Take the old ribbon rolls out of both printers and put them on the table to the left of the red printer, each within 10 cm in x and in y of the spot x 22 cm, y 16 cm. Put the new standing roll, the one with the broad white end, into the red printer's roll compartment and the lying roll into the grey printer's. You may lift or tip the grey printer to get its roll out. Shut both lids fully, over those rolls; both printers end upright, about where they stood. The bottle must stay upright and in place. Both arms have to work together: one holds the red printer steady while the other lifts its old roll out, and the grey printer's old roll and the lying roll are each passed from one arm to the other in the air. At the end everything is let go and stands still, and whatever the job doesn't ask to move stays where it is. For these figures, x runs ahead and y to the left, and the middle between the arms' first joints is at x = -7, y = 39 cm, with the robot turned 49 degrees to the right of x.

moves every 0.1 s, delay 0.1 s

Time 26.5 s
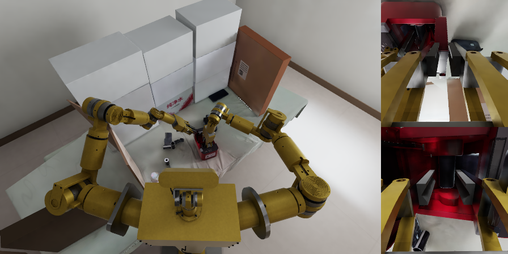C556 R522802420493598518534519408033e592707381 L504776430551582525463495593014e423651368

hold
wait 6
R500501501499500499500e497500499
R500504502497500499500e490500498
R498507501495500498500e484500496
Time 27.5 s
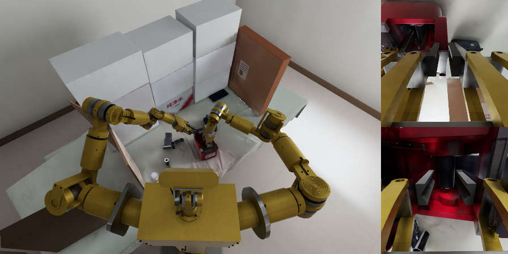C556 R522803420494598517534518408034e591707380 L504776430551582525463495593014e423651368

R500510501494500497500e479500494
R498510496494500498500e481500494
R499507495496500499500e488500496
R499503497e495500498
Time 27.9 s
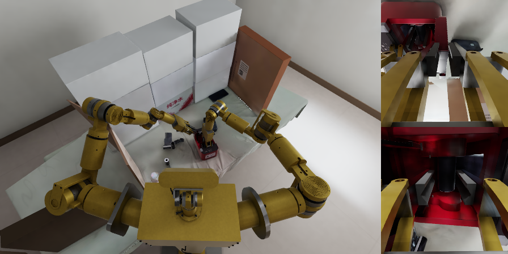C556 R522806421496599510534510407034e584707378 L504776430551582525463495593014e423651368

hold
hold
hold
hold
R501500500499500500495
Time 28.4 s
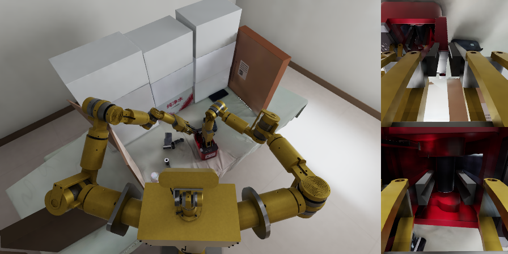C556 R522806420497600509534509407034e583707378 L504776430551582525463495593014e423651368

R500500500499500500495
R500500500500500500495
R500500500500500500493
R501500501500500500493
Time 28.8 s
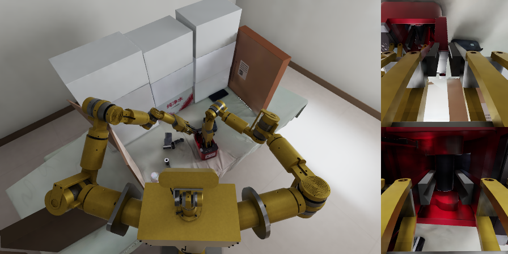C556 R522806420497600508535508407029e583707378 L504776430551582525463495593014e423651368

R500500500500500500493
R500500500500500500495
R500500500500500500495
R500500500500500500507
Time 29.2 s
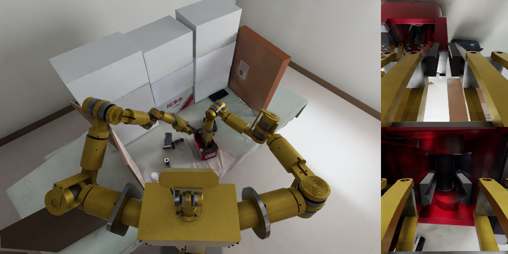C556 R522806420496600508535508407027e583707378 L504776430551582525463495593014e423651368

hold
hold
hold
R500495500505500502500
R501491500509500503500
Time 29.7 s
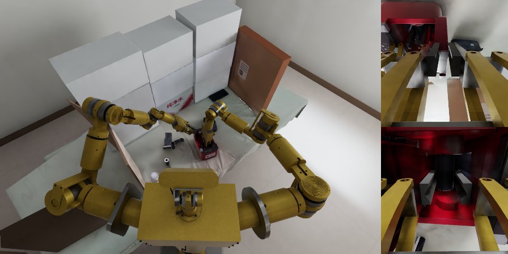C556 R521806419496599509534510407027e585707378 L504776430551582525463495593014e423651368

R504490503513499504500
R501488505515499506500
R503493503510499503500
R503492503510500503500
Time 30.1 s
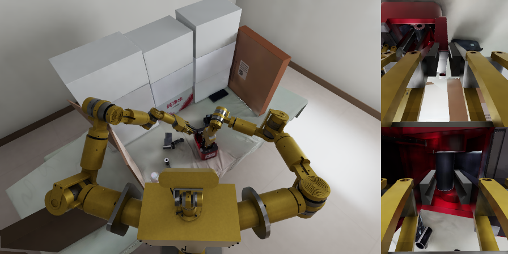C556 R521801420490596527533529410027e597708381 L504776430551582525463495593014e423651368

R499488505514500505500
R501492502509499503500
R502492498503499501500
R502488497
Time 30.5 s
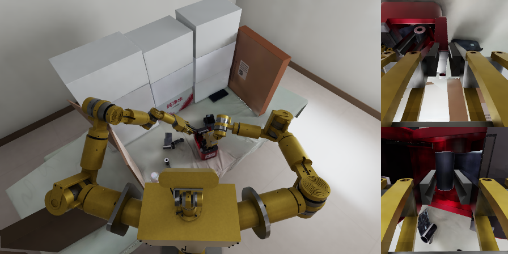C556 R521798420485591540532542415027e603709382 L504776430551582525463495593014e423651368

R501487497502500501500e503505500
R500492499e502510499
R500493496
R501489495
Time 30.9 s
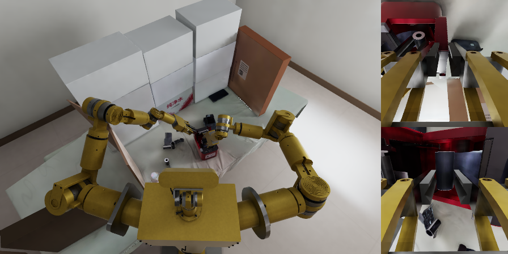C556 R521793420484589542531545416027e604709382 L504776430551582525463495593014e423651368

R501486497501500501500
R501491499e501507499
R501492499e500510498
R501491495501500500500
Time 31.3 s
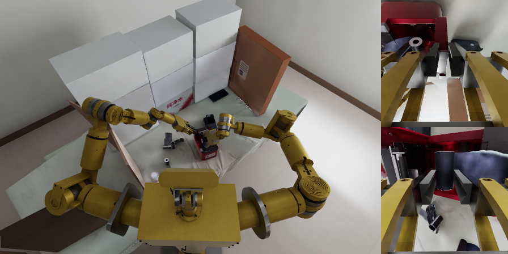C556 R521788419483589543531546417027e604709382 L504776430551582525463495593014e423651368

R501487496
R500491498
R500491498501500501500e500508499
R501488496e500509498
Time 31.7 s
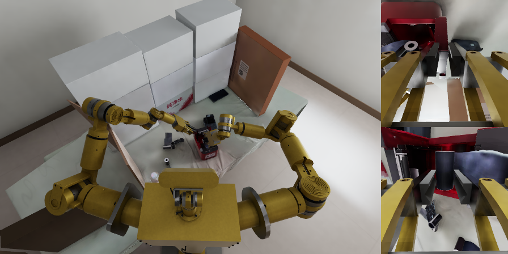C556 R522784418483588544531547418027e604709382 L504776430551582525463495593014e423651368

R500488495501500501500
R500493498
R500498500
Re500506499
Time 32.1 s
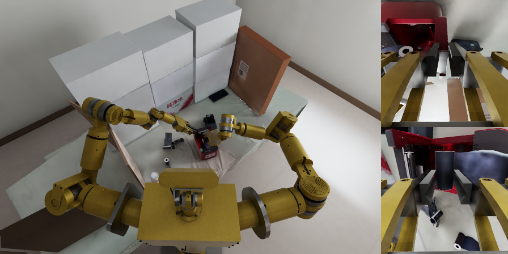C556 R522781416483588545531548418027e604711382 L504776430551582525463495593014e423651368

Re499506499
hold
hold
hold
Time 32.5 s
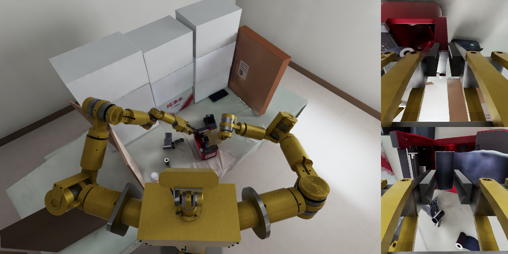C556 R522780416483587546531549418027e604711382 L504776430551582525463495593014e423651368

L500500500500500500532
L500500500500500500532
L500500500500500500522
L500500500500500500505
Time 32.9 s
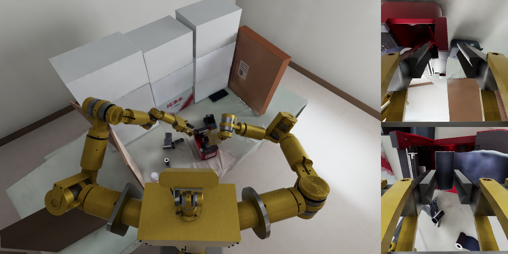C556 R522780416483587546531549418028e604711382 L504776430551582525463495593043e423651368

hold
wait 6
L493491498e497490495
L482473493e489473487
L481468493e486470485
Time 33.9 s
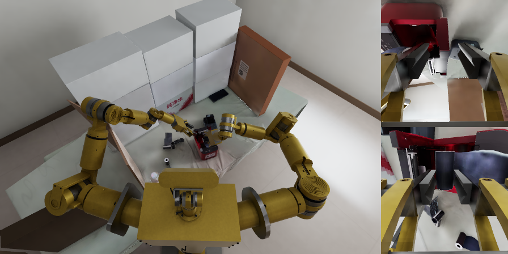C556 R522780416483587546531549418028e604712382 L502774428551582524463496593045e423649367

L491481498e491484492
L498494501
hold
hold
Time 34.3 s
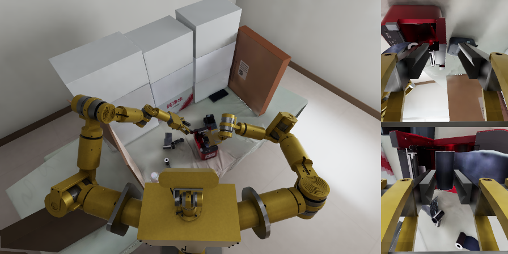C556 R522780416483587546531549418028e604712382 L499767427552582525463495593045e419642363

hold
L497492504e498496498
L487472514503501499500e486486495
L475448526507502498500e470475491
L464431529507501497500e457468486
L455424526507501497500e449467481
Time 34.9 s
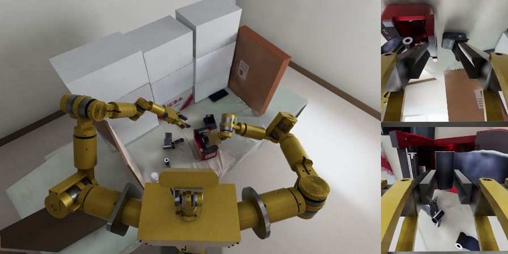C556 R522780416483587546531549418028e604712382 L491753433553580528465491593045e411636361

L450426519507501497500e447469478
L452436511506501497500e450475477
L461451505504500498500e459483480
L475470502e475490487
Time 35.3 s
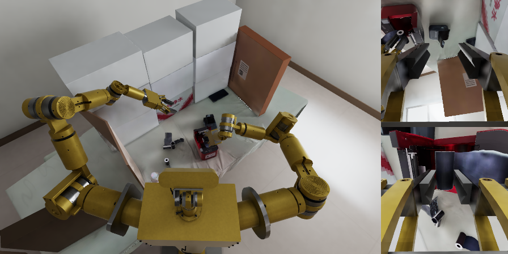C556 R522780416483587546531549418028e604712382 L472727439556576533467484593045e392625354

L491486502e490496494
L499496501
hold
hold
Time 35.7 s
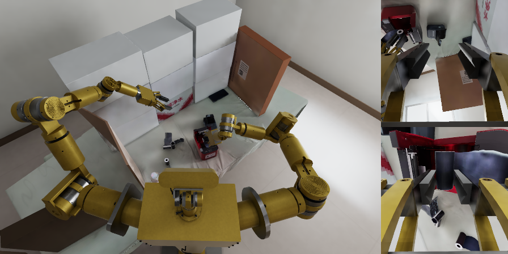C556 R522780416483587546531549418028e603711382 L467721440556575534467484593045e386623351

hold
R496499496498499499500e496498500
R485497485493494497500e486492500
R472492472489489497500e476485500
R465487464487487497500e471481499
R467484464487487498500e471482497
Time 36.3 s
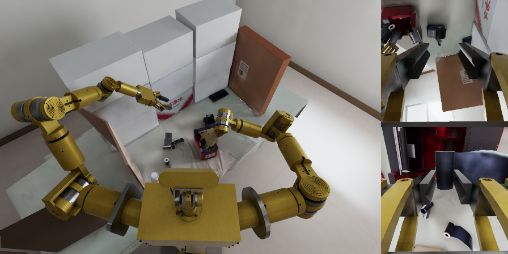C556 R516780408482593532542536417028e598708381 L467721440556575534467484593045e386623351

R476487475491491500500e481488498
R489494490497497500500e492495499
R498498498
hold
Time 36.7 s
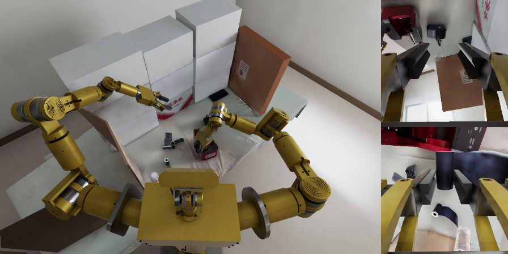C556 R507776399480596520551527419028e590704381 L467721440556575534467484593045e386623351

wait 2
R494504501500498501500e498502499
R479516503500494501500e489507496
R467530506500490500500e478511492
R461539506501487499500e471513488
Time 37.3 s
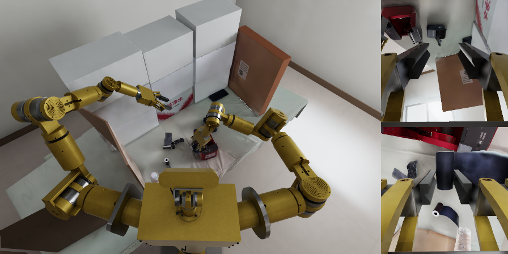C556 R502779401478596520557529423028e587705380 L467721440556575534467484593045e386623351

R463542506503487498500e470514486
R471537504503489498500e474512487
R482524501501493499500e484508491
R493510499e494503496
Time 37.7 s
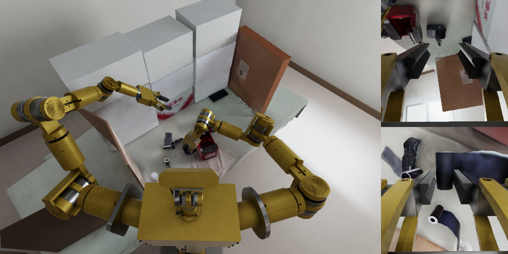C556 R488794405477595520570530435028e577710375 L467721440556575534467484593045e386623351

R499503498
hold
hold
hold
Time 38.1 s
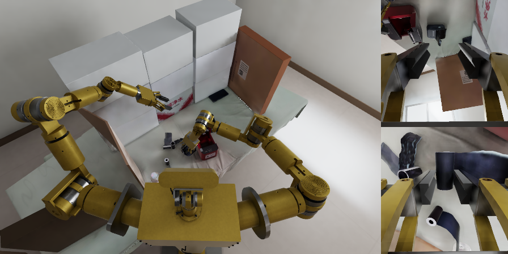C556 R487796405477595519571530436028e575711374 L467721440556575534467484593045e386623351

hold
R497514502e497504497
R493541506e491513492
R494546505501500499500e489515490
R498524499e494508494
R500506497
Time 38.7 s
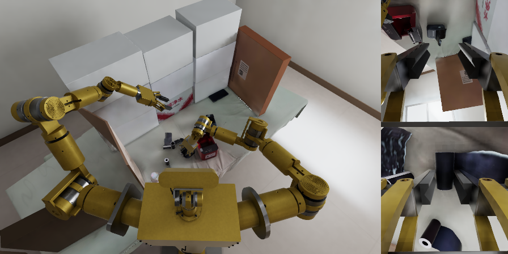C556 R485810407477595520571530436028e573714372 L467721440556575534467484593045e386623351

hold
hold
hold
R500499500500500500527 L500500500500500499540
R500499500500500500527 L500500501501500499540
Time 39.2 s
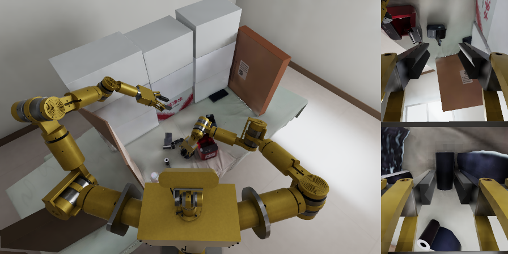C556 R485810407478595520571530436031e572715372 L467721440557575534466484593051e386623351

R499500500500500500519 L500500500500500500534
L500500499500500500515
L499500501501500500505
hold
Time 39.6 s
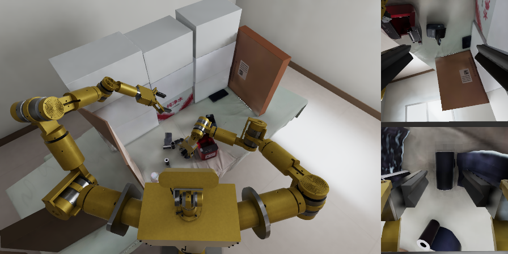C556 R485810407478595520571530436053e572715372 L467721440557575534466483593090e386623351

hold
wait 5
R502486498e504496504
R506460494499500500500e510487509
R507453495e511485510
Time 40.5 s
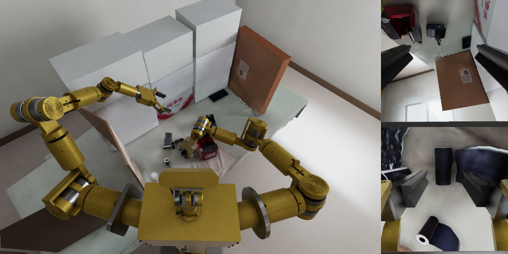C556 R485806405478596519572529437053e573714372 L467721440557575534466483593090e385623351

R504475502e508492506
R501494503
hold
hold
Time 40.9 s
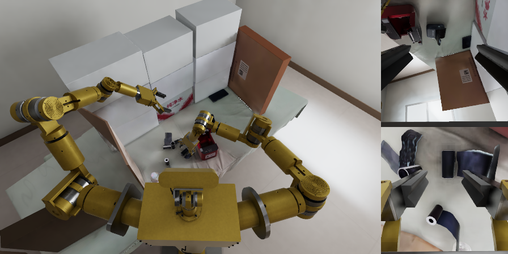C556 R486796404477595520571530437053e575711374 L467721440557575534466483593090e385623351

hold
R501502500501499500500e502503500
R503507500505495498500e501508498
R505513500509491495500e498514495
R503515498512489494500e496519492
R500513497515487494500e496523490
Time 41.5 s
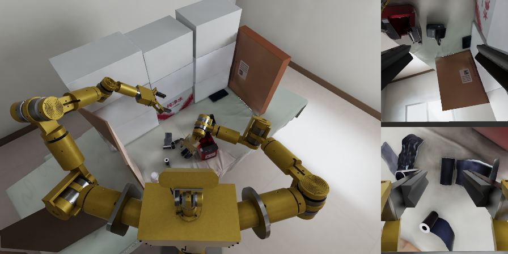C556 R488799406480594528578533446053e575715373 L467721440557575534466483593090e385623351

R495509496517485494500e495526488
R490503495518485495500e495527486
R485495493518485498500e496527485
R482489490517487500500e498526485
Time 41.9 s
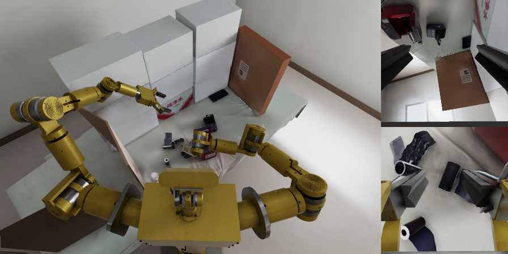C556 R486801407479585549589537474053e573725368 L467721440557575534466483593090e385623351

R483485490515490501500e497523485
R484483489512492502500e497519487
R487485491509494502500e498514489
R492491493505497501500e498509493
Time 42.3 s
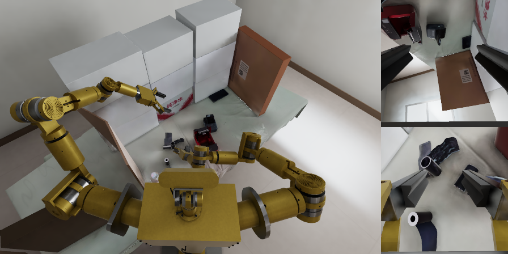C556 R480793405471572563591541496053e572733363 L467721440557575534466483593090e385623351

R497498496e499503497
R499500498
hold
hold
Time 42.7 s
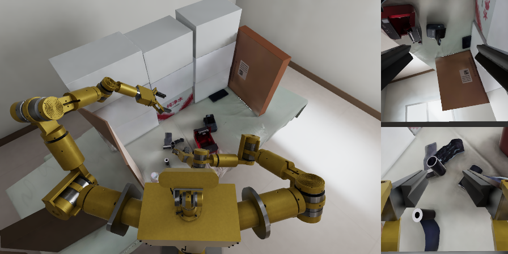C556 R478792403469570564591541498053e572735361 L467721440557575534466483593090e385623351

hold
R500501502501499500500e502502500
R500502508505498500500e506506499
R502504515510496499500e510512498
R503507518514494499500e516517497
R502508516517491498500e521521495
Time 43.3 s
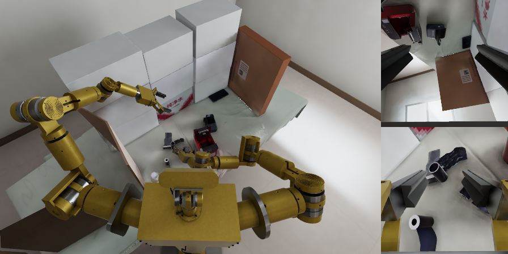C556 R478792408466563570591541507053e575739360 L467721440557575534466483593090e385623351

R501508509519488497500e524524493
R499509499520486497500e527525491
R496509486520484495500e528525489
R493509473520482495500e529524487
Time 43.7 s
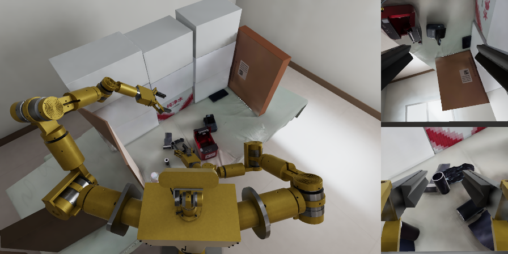C556 R476793411454541579588530536053e585748357 L467721440557575534466483593090e385623351

R492510461518480496500e530522487
R493512452516480495500e529519488
R495512449514482496500e525516488
R496510451511484497500e521512489
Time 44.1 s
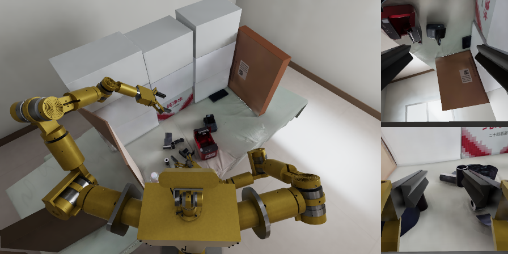C556 R471795394433523571574511566053e596757352 L467721440557575534466483593090e385623351

R498509460508488497500e516509492
R500506476504493498500e510505495
R501504491e504502498
R501502499
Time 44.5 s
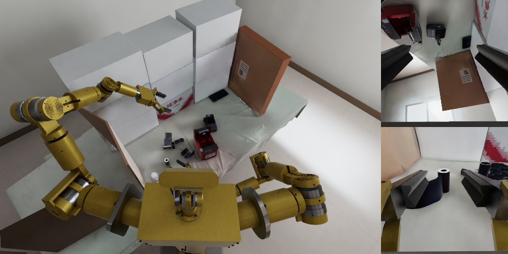C556 R470798380423519562563501578053e602760349 L467721440557575534466483593090e385623351

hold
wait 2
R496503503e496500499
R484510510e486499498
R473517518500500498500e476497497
